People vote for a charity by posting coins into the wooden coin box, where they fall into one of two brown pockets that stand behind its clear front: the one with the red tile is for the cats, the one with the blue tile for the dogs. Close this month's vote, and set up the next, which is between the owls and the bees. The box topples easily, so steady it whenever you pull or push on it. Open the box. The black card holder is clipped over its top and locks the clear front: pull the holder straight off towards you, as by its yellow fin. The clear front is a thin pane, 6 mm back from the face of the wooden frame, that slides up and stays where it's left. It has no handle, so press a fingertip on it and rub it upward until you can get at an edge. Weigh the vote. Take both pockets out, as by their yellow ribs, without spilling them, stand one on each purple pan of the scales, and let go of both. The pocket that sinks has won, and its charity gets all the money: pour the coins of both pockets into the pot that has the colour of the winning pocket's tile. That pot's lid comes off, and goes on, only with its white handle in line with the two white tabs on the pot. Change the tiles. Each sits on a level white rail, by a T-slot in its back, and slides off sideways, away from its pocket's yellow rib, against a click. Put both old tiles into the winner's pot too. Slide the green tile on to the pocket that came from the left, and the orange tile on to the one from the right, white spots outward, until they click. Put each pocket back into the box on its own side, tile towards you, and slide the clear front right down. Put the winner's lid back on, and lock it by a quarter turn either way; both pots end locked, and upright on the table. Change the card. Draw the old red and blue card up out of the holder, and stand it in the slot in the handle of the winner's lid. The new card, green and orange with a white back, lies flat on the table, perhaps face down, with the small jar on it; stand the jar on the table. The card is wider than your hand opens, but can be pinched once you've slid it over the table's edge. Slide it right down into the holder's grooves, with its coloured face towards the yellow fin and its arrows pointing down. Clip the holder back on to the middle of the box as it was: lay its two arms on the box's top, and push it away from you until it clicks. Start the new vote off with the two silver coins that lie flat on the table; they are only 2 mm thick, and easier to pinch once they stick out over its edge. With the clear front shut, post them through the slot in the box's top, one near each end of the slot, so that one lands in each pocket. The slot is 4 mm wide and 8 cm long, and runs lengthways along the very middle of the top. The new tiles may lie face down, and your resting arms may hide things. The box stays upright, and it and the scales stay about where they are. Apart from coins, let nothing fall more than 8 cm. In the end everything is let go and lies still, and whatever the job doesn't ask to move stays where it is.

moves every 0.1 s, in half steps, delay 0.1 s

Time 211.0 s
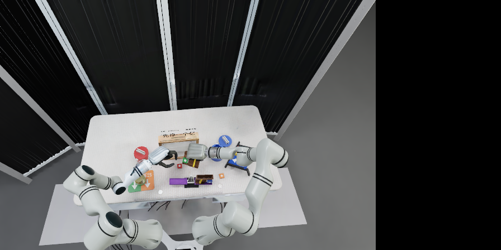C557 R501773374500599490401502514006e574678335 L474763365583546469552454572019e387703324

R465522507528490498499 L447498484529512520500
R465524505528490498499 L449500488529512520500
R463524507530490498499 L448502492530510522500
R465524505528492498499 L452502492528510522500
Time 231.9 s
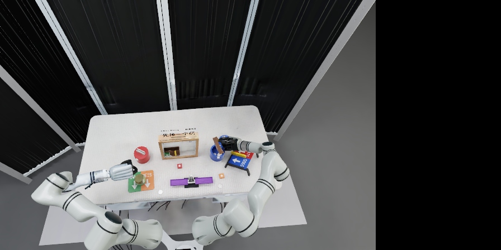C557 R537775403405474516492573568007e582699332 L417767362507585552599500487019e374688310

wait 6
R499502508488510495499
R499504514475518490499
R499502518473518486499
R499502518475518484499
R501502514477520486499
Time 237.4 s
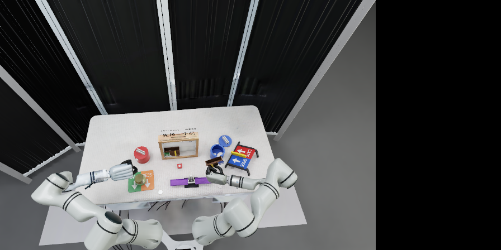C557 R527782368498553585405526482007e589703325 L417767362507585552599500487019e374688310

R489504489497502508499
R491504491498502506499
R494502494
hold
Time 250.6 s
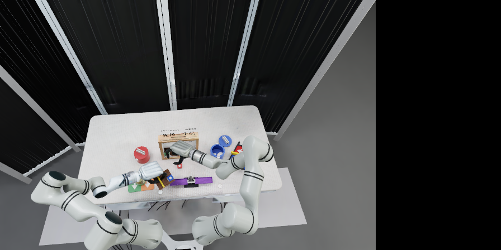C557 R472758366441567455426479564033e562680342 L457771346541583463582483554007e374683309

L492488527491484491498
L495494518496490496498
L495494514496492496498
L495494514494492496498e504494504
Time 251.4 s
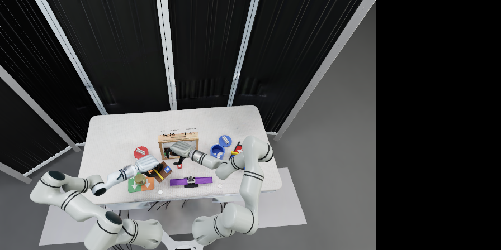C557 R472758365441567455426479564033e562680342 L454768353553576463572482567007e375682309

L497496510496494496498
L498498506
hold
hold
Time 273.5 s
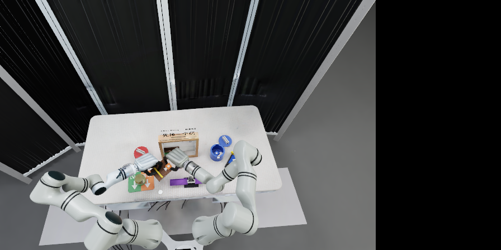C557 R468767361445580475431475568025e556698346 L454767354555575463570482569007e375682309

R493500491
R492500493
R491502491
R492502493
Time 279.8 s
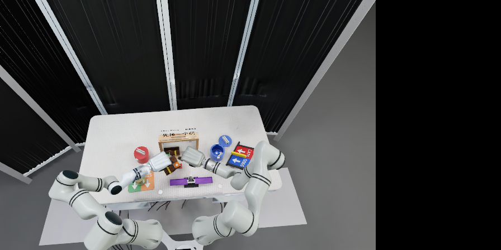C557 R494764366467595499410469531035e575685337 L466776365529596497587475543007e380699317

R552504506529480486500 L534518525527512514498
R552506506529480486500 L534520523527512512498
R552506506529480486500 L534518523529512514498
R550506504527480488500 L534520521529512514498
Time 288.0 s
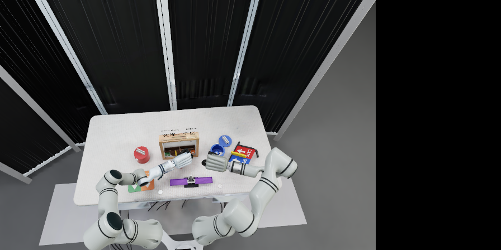C557 R522767369482591536402481499036e584687330 L488791390501575566600497502018e407724328

R480508500481520513500 L449480466494502500500
R482508501483516511500 L440480477498502502500
R482508501483516511500 L442480475498504502500
R480510500483516511500 L438478475496504502500
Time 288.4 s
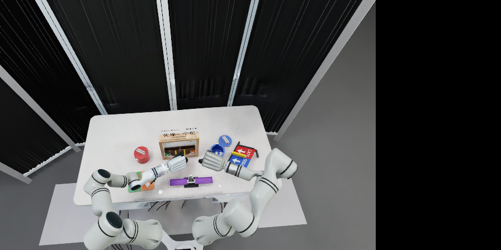C557 R518768370479594528405474515036e584689330 L478787384502578563600496500018e397718326

R480512500483516511500 L432478477496504502500
R486508501489510507500 L455486486
R486510501489510507500 L457486485500504502500
R480514502485514509500 L448482476498506502500
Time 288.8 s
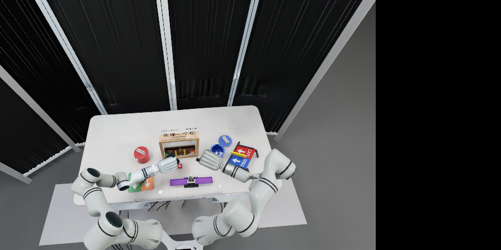C557 R515770370475595521408470526036e584692331 L468784380504579561600497498018e390710324

R476516502483516511500 L432478477498504502500
R484512501489510507500 L455486486
R486514501489510507500 L457486485498502502500
R480516502485514509500 L446482476496504502500
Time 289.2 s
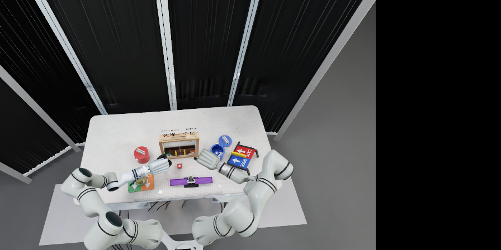C557 R512772371471595516413468537036e584695331 L457780377504580560600498496018e384704321

R476518502483516511500 L432478477496504502500
R484512501489510507500 L457486485
R484514501487510507500 L457486485500504502500
R480516502485514509500 L444482476498506502500
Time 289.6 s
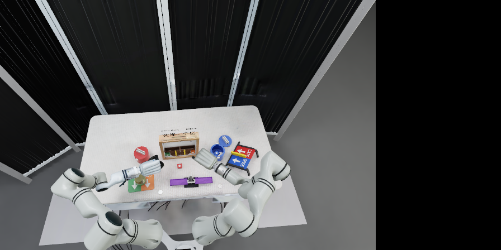C557 R509775372467594510419467548036e582700332 L447776373505582558600498494018e381697318

R474518502483516511500 L430480476498504504500
R482512501489510507500 L455486484
R484514501489510507500 L457486485498504502500
R480516502485514509500 L446482478496506500500e495478492
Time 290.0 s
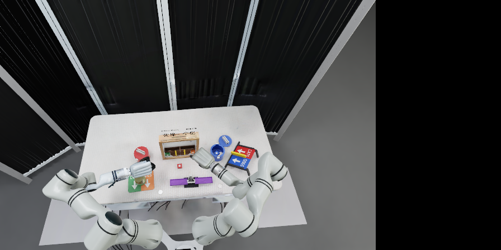C557 R505778373463593505425467558036e581704333 L436773369506583556600499491018e378692315

R476518502483516511500 L432480477498504502500
R482512501487510507500 L457486483
R480512500487510507500 L457486483498504502500
R476514502485514509500 L446482478496506502500
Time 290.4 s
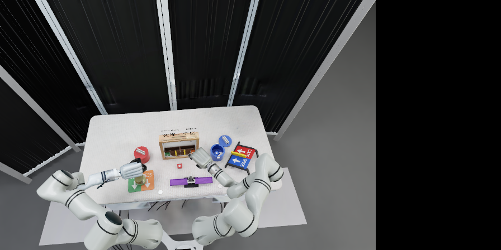C557 R502781374458591500433469568036e579708334 L426769365507584554599499489018e376689313

R472518502485516513500 L432480475496504504500
R482510501489510509500 L457488483
R480516504485514509500 L483496491
R469524506479522514500 L498500496
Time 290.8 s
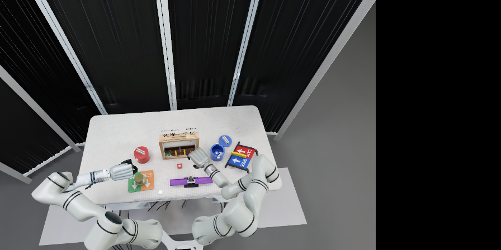C557 R498785375452588496443472577036e576714334 L417767362506585553599500488018e375688311

R461528505477524518500
R463528507475524516500
R461526507475524516500
R461526507475524516500
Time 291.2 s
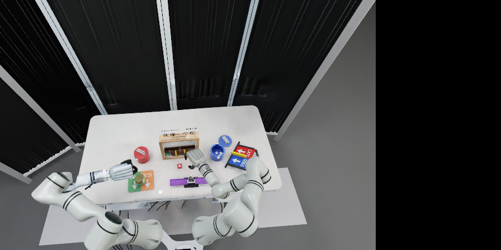C557 R491790377441580491461481590036e570720335 L417767362506585553599500488018e375688311

R476516502485514511500
R478512502487514509500
R478516504485516511500
R476516504485514511500
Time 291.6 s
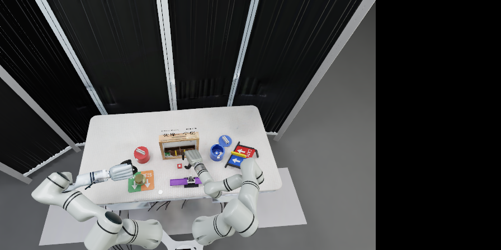C557 R487794378434574490473489596036e565725335 L417767362506585553599500487018e375688311

R484510501491508507500
R484506499492506505500
R486508501492508505500
R484508501492508505500
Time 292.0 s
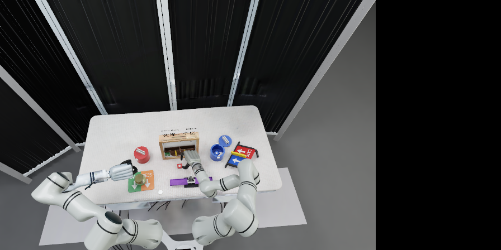C557 R484796379430571490480494598036e562727335 L417767362506585553599500487018e375688311

R484508499491508507500
R484508501491508507500
R486508501492508505500
R488504499496504504500
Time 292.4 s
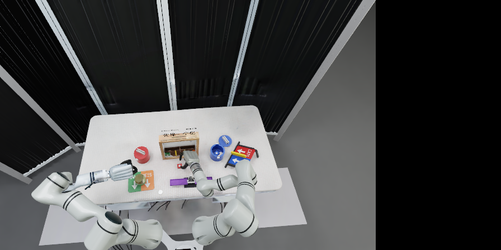C557 R482798379427568490486499599036e560729335 L417767362506585553599500487018e375688311

R494500500
hold
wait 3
R496512498
R496522498
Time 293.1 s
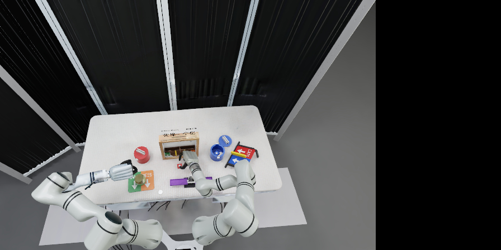C557 R481799379426567491487499599036e559730335 L417767362506585553599500487018e375688311

R496526494
R498522494
R498518494
R498514496
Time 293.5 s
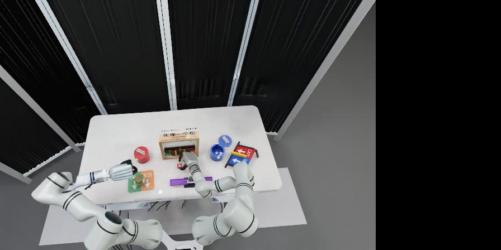C557 R481803379427567491487499599036e558732334 L417767362506585553599500487018e375688311

R498512498
R498514496
R498516496
R498510496
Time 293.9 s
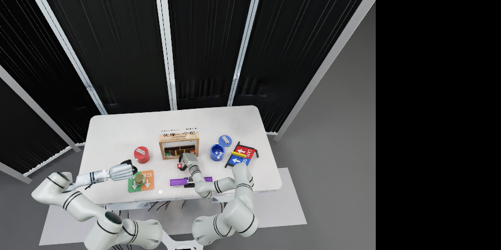C557 R481806379426567491487499599036e557733333 L417767362506585553599500487018e375688311

R498504498
R498502498498502500462
R498502498498502500462
R498500498500500500481
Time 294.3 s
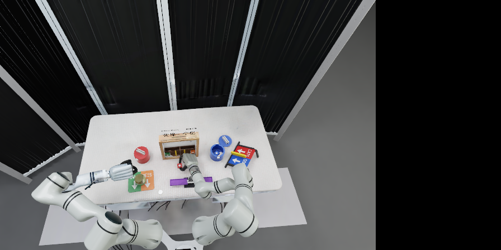C557 R481806379426567491488500599025e557734333 L417767362506585553599500487018e375688311

R498500498500498500481
R498500498500500500481
hold
hold
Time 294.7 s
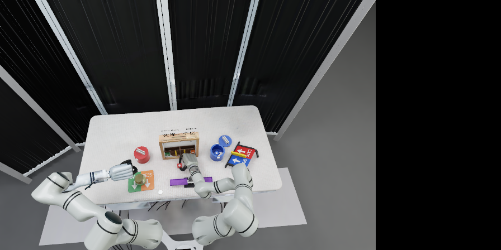C557 R481806379427567491488500599025e557734333 L417767362506585553599500487018e375688311

hold
hold
R502476498
R504450498
R542440503506502500490
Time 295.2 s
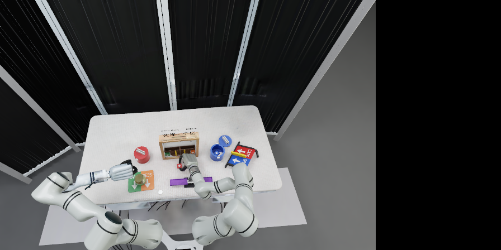C557 R481801378427567490487500599025e560732333 L417767362506585553599500487018e375688311

R580442502512504501490
R590458503510506499490
R578468502508504497490
R570472501506504496490
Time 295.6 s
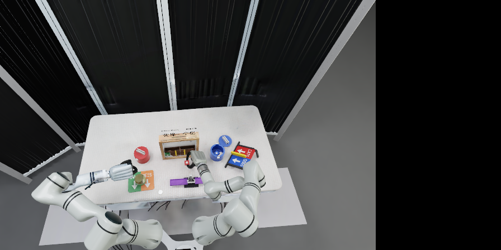C557 R496791377426568496489494599025e570725332 L417767362506585553599500487018e375688311

R544484503
R544488505
R558486503502500496490
R578486508503504492490
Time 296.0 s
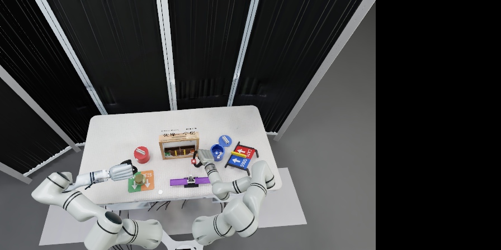C557 R507788379428569499491491599025e578720330 L417767362506585553599500487018e375688311

R544492503
R543494509500500496490
R555492514498500496490
R573492520499502492490
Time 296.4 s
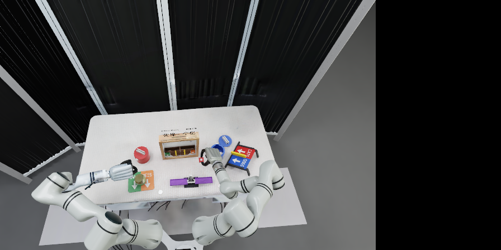C557 R517786381430571500492492599025e584712328 L417767362506585553599500487018e375688311

R566494529497502490490
R563496539495500490490
R553494542495500492490
R532496527
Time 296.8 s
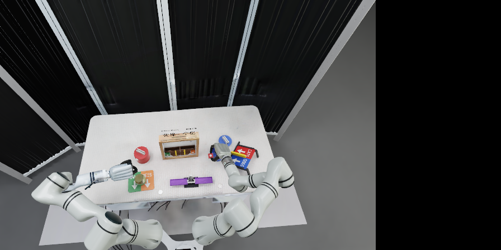C557 R530785388434576498492495600025e588702327 L417767362506585553599500487018e375688311

R522496522498500496490
R522498524496500496490
R524498528
R516498521496500498490
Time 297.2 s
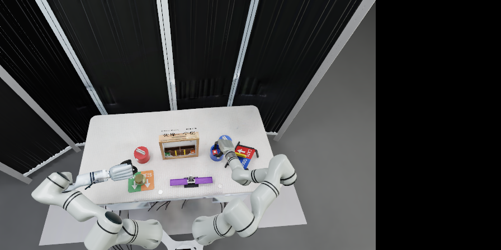C557 R535785392436577497492497600025e588697327 L417767362506585553599500487018e375688311

R515498517
R513498515498498498490
R511500513
R509498511498500498490
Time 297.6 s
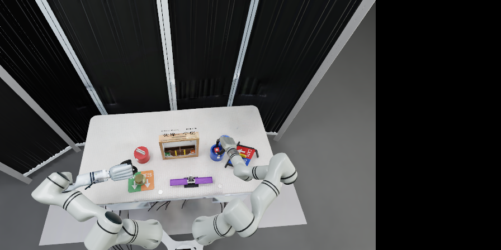C557 R537785395437578495492499600025e588695327 L417767362506585553599500487018e375688311

R509498511
R511498513
R507498509
R502498502
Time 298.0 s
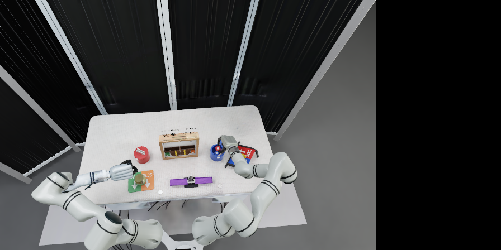C557 R539784397438578495492500600025e587694327 L417767362506585553599500487018e375688311

hold
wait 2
R500512502500500498490
R502522502
R500522500
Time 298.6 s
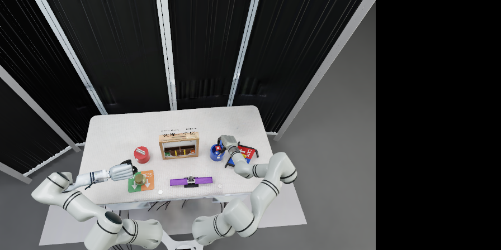C557 R539786398439579495492500600025e587695328 L417767362506585553599500487018e375688311

R502518498
R502516500
R502518500
R502518500
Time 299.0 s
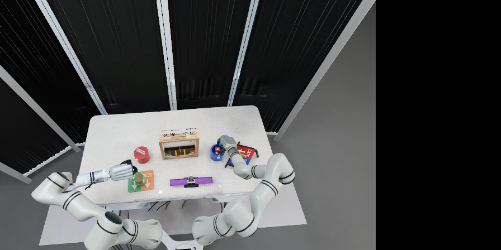C557 R539789398439579495492500600025e587698328 L417767362506585553599500487018e375688311

R502514498
R502508498
R502502500
R504500500500500500531
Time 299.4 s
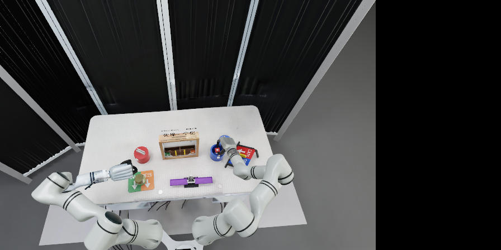C557 R538791398439579495492500600025e587700328 L417767362506585553599500487018e375688311

R504500500500500500531
R504500500498500498520
R504498500498500498506
hold
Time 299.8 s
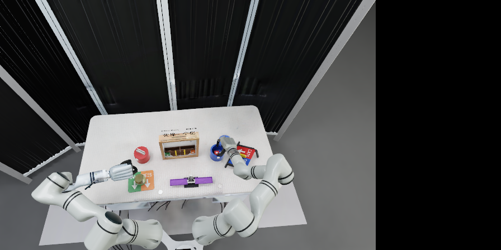C557 R539790398439579495492500600044e587699328 L417767362506585553599500487018e375688311

R500500498
hold
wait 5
R504474504502504502485
R507446509502508504485
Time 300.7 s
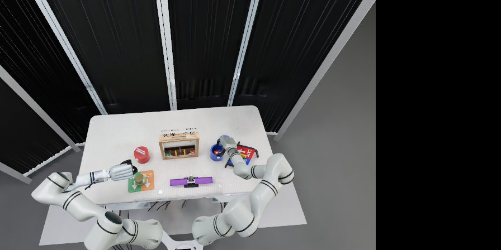C557 R539789397439579494492501600043e586697329 L417767362506585553599500487019e375688311

R522450532502522506495
R532472547501532508500
R534484547501536508500
R530486547501536510500
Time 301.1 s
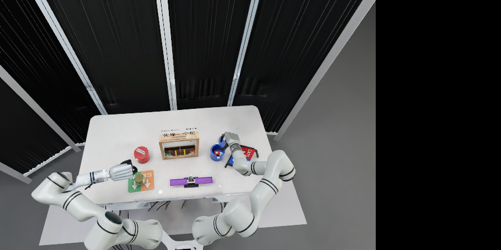C557 R545782405435576508512500599034e584693330 L417767362506585553599500487019e375688311

R525492540501536510500
R523498536501538510500
R516506529501536510500
R512510525501536510500
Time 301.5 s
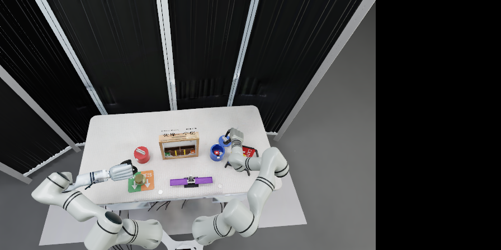C557 R550781412435571525537501593034e579695334 L417767362506585553599500487019e375688311

R507518519501536510500
R505520516501536510500
R503524514499536510500
R505522516499538510500
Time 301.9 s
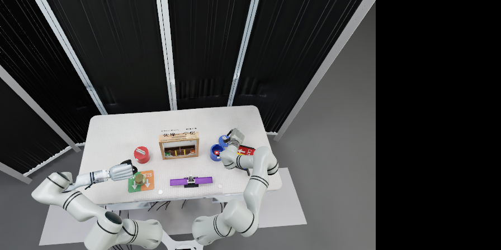C557 R552785416439567542560504580034e572702339 L417767362506585553599500487019e375688311

R503522514501538510500
R503522514501536510500
R500516506500520506500
R500512506500518506500
